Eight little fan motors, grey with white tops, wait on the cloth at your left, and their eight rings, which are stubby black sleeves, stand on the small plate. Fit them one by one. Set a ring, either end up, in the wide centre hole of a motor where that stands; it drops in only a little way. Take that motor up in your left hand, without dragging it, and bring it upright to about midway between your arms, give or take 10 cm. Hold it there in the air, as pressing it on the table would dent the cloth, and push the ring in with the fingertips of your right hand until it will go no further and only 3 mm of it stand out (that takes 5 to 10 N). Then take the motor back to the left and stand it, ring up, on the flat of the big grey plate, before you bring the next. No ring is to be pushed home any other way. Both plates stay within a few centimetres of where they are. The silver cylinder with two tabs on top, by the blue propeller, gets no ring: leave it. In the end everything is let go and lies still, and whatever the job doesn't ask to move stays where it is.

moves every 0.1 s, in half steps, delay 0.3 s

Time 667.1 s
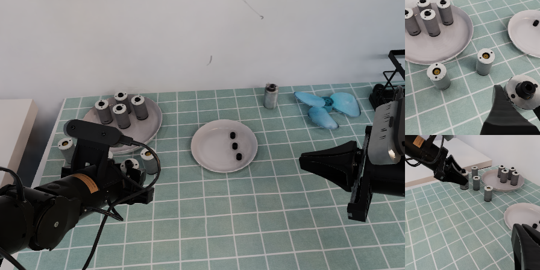C548 R524597325413532537540502592000 L469617335529565570592500462030

R403514513500476500500 L623484486508530494490
R421514509500482500500 L603486492508524494490
R446510503500488500500 L572486498508516494490
R465508504500494500500 L550484501507510496490
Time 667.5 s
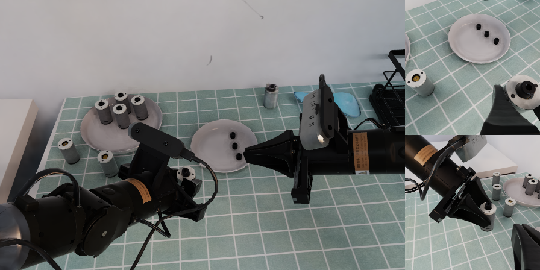C548 R506599329407532521522501598000 L492618331545564563581500442030

R482504502 L530480507506506494490
R489500503 L520480508506502494490
R493498504 L514480508506500494490
R493498504 L513480507506502494490
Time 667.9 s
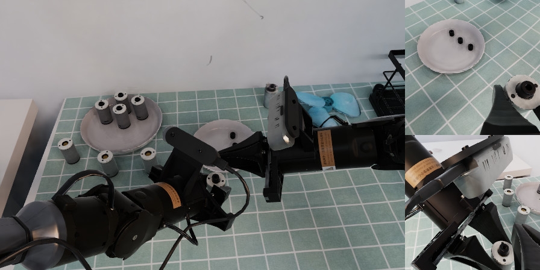C548 R499601330406532516517501599000 L500619330549563560577500437030

R494498503 L514480508506502494490
R494498503 L511480508506500494490
R496498504 L511480508506500497490
R496496504 L511480508506500497490
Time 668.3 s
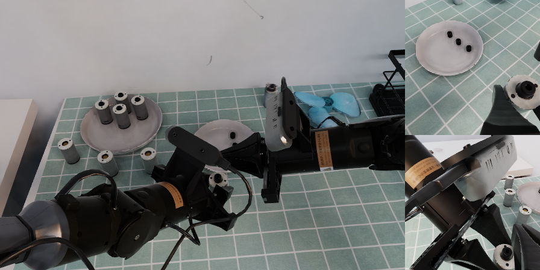C548 R499601329406532515517502599000 L500619330550563560577500436030

R496496504 L511480508506502494490
R496498504 L511480508504502496490
R496498504 L511480508504500496490
R496498504 L510480510504500496490
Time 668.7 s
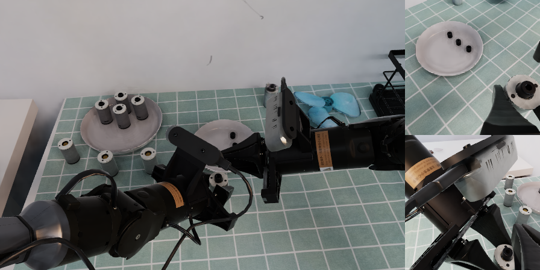C548 R499601329406532515517502599000 L500619330550563560577500436030

R494496503 L509482508504500496490
R494496503 L509482508504500496490
R496498504 L509482508504500496490
R496498504 L509482508504500496490
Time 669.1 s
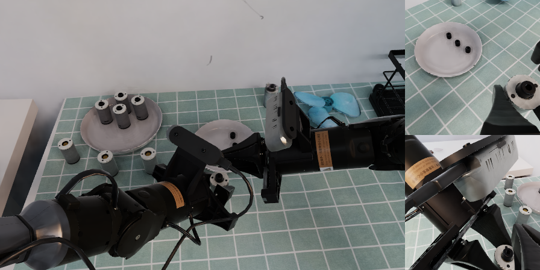C548 R499601329406532515517502599000 L501618330550563560577500436030

R496498504 L509482508506500497490
R497498503 L509482508506500497490
R497498503 L509482508506502497490
R497498503 L510482507504502496490
R497498503 L510482507504500496490
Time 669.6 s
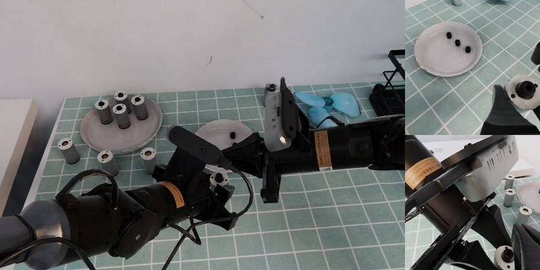C548 R499601329406532515516501599000 L501618330550563560577500436030

R497498503 L509482508504500496490
R497498503 L509482508504500496490
R497498503 L509482508504500496490
R497498503 L509482508504500496490
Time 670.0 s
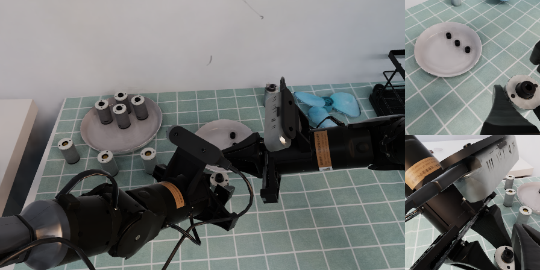C548 R499601329406532515516501599000 L501618330550563560577500436030

R499498501 L509482508504500496490
L509482508504500496490
L509482508504500496490
L509482508504500496490
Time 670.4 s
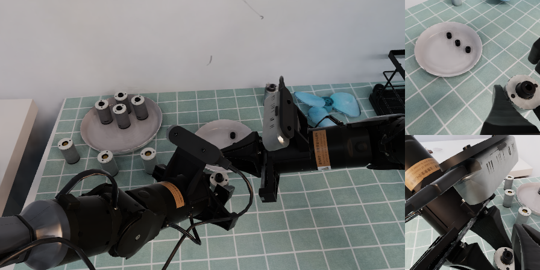C548 R498601330407532516517501599000 L501618330550563560577500436030

R500514497 L509482508504500496490
R499528493500498500500 L507484507
R499534493 L507488504
R500534492 L504492501
R501530490499496499500 L504488504504502499490
R503530489497496497500 L507482507507502496490
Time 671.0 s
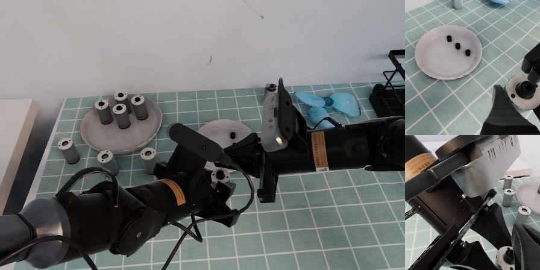C548 R498604330407532516517501598000 L501617330551561561577499436030

R504538487497496494500 L510472510508502494490
R506550486496498493500 L510464513511500491490
R510564484494498489500 L513454515514500489490
R514576483491498486500 L517442520517500486490
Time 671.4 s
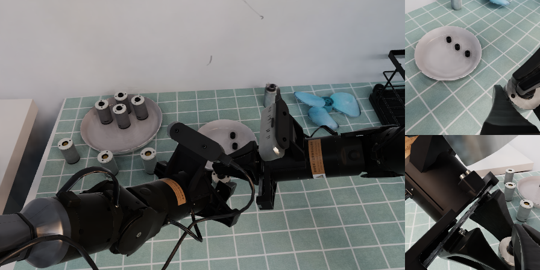C548 R498607330407533516517501599000 L502617330551561560577499436030

R515580482491498483500 L519434521518500484490
R517580480491498483500 L521428524521500484490
R517576480491500483500 L521426524523500483490
R515572482490500482500 L521426524523500483490
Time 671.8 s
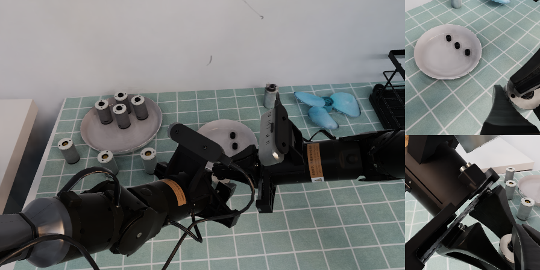C548 R498609330407532516517501599000 L501618330550562560577499436030

R510540487494500489500 L516446515515500487490
R504510490496498496500 L510468510508500491490
R503498489497498497500 L507478504506500494490
R500486492497498500500 L504488501504500496490
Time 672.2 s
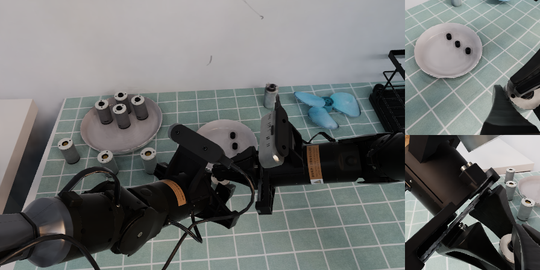C548 R498609330406531516517500599000 L501618330550563560577500436030

R504468493 L504486501
R504448493 L504484501
R533442507503506500500 L504488501
R558444518503512500500 L503490500
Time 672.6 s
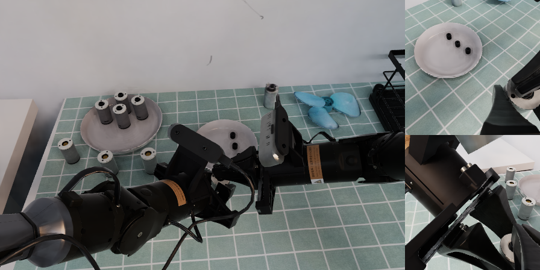C548 R498609330407532515517503599000 L501618331550562560577500436030

R552466518503512500500 L503490500
R534486508501506499500 L503490500
R514498497 L503490500
R508498494 L501490499
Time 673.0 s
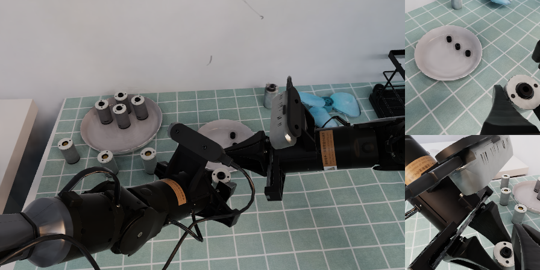C548 R502601331407531519520502598000 L501618331551561561577500436030

R508498494 L503490500
R508498494 L503490500
R508498494 L501490499
R508498494 L503490500
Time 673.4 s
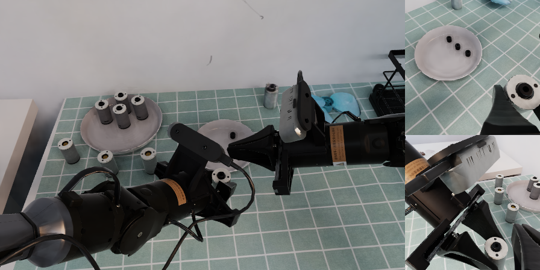C548 R504600332407531520522502598000 L502618331551561561577500436030

R508496494 L503490500
R507496496 L501490499
R507496496 L501490499
R507496496 L503490500
R507496496 L503490500
R518496493501502499500 L494490511501498499490
R528496489501506499500 L487488521501494499490
R551494483501512499500 L468488550501486499490
R569490478501518499500 L448490572499478501490
R595486475503528500500 L427494599497470503490
R609484472503534500500 L416496614496466504490
R607486474503534500500 L407498622496466504490
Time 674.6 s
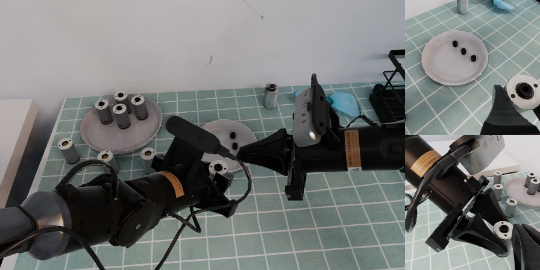C548 R511599329409533525527502596000 L498615337548560564581499441030

R597488475503532500500 L405498625494466503490
R571490483503524500500 L405498625496468501490
R549492487503518500500 L405498622494470500490
R525496494500510500500 L406506612494472500490
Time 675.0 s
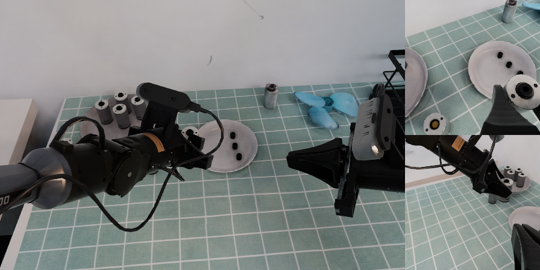C548 R526596325414532539542502591000 L486615355536561571589500455030

R513500499 L407514605494474500490
R506502500 L417532584496478501490
R504502501 L425546567496480501490
L445562544497486500490
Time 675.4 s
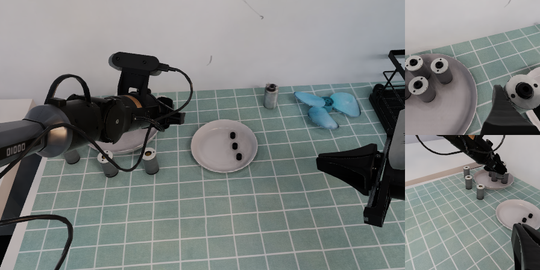C548 R534595323418532548551501586000 L470615378521563575596500473030

L461568531497490500490
L478562523
L487554518
L492534514
